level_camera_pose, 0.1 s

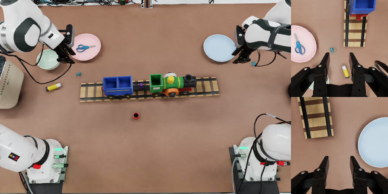R 447 849 540, -16 99 2, 6 -1 100, 44. L -357 787 506, 18 98 1, 5 0 -100, 43. Camera 1035, -1 93 36, 100 1 0
R612712385484599502506499600044 L411697376518598501505500400043

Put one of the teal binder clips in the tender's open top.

R633716392489599500509501600044 L410698380513599501506500400044
